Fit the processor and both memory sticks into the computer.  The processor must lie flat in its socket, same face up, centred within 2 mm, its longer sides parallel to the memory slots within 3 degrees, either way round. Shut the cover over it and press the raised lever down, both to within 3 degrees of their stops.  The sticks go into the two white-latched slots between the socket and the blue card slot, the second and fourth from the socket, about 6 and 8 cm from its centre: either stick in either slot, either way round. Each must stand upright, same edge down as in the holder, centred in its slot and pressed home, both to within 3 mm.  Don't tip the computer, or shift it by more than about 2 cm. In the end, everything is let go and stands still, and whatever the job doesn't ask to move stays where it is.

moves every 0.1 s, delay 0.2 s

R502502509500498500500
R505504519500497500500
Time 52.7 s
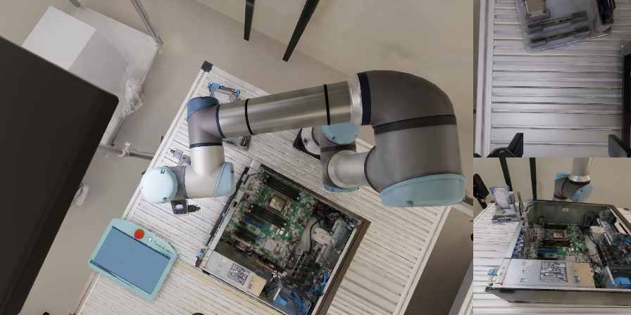C585 R463706250503600503589499455089

R509508536499494501500
R511510546499492501500
R513512557499490501500
R514513561499489501500
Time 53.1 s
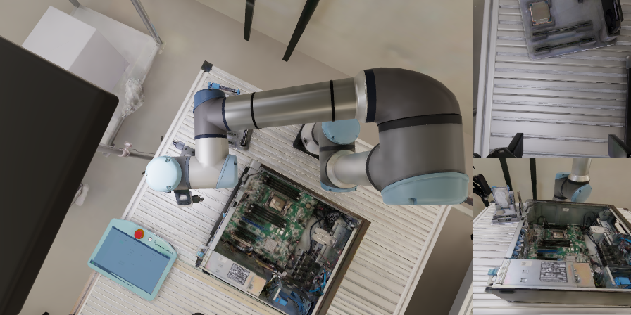C585 R465708258502600502591499460089

R514513559499490501500
R513512553499491501500
R511509544499493501500
R509508538499493501500
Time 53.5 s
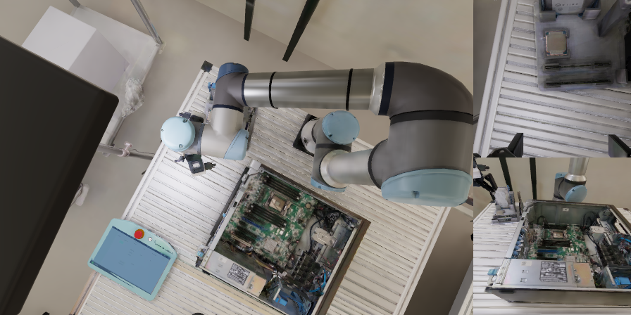C585 R470713279501600501596499472089

R507506528500495501500
R505505522500496500500
R503502512
R501501506
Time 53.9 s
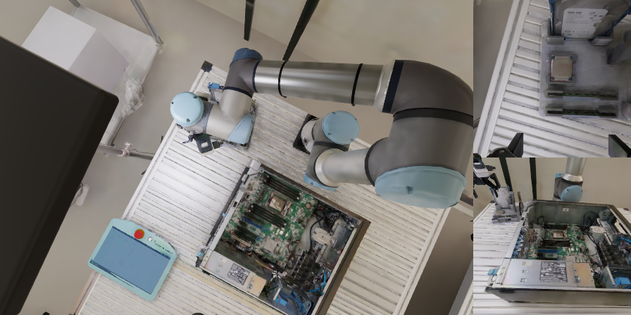C585 R474716292500600500598500480089

hold
hold
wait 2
R502506506501501500469
R503513513502501500469
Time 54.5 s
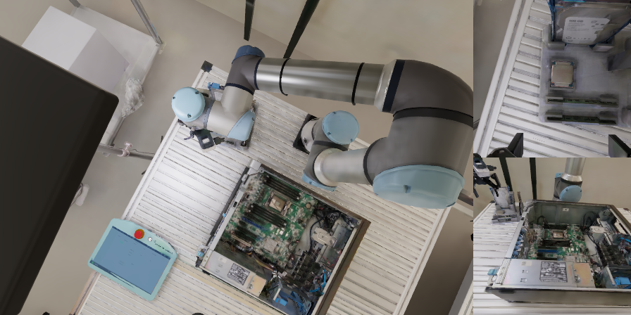C585 R474717294500600500598500481089

R506525524503502500469
R507531530503502500487
R509535532504502499500
R508533531504502499500
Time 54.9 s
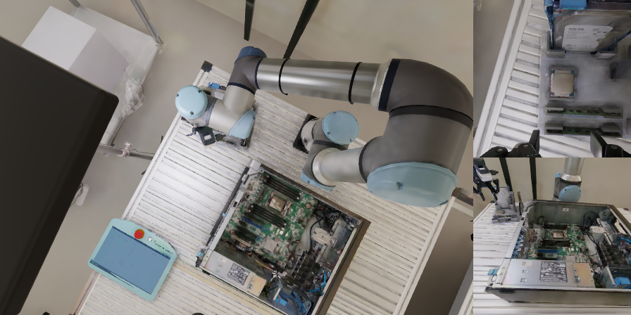C585 R475722300500600503598500479058

R506530523503501499500
R504528516
R502521507
R501517504
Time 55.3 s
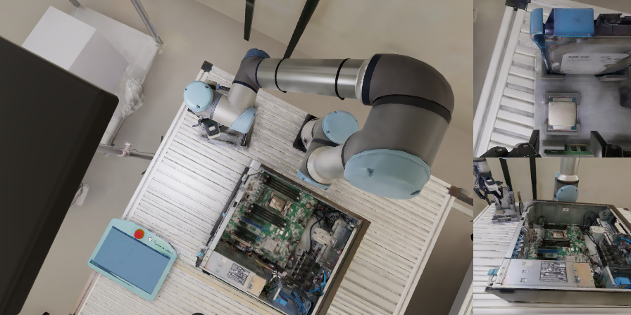C585 R478734310501600507597500477058

R500508502
R500504501
hold
hold
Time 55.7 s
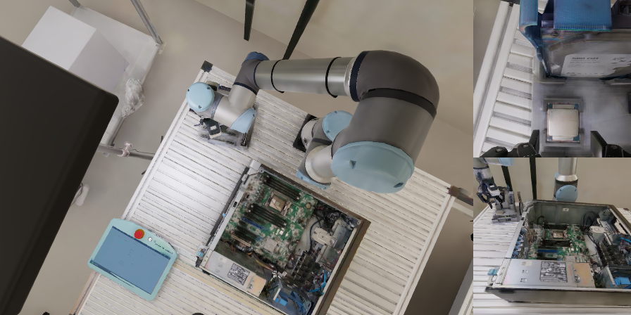C585 R478740311501600507597500477058

hold
R501508503
R502516506501501500500
R503523506
R502523504
R501518502
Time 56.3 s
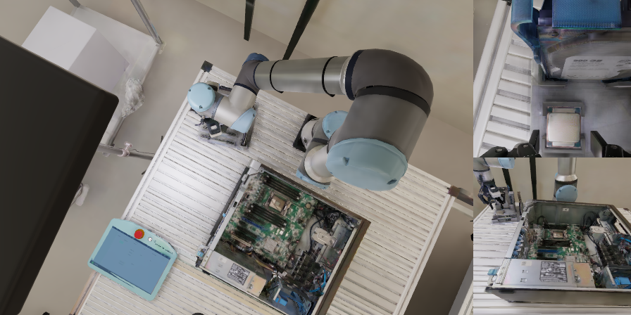C585 R479743313501600507597500477058

R500513501
R500506501500500500460
R500503500500500500460
R500500500500500500460
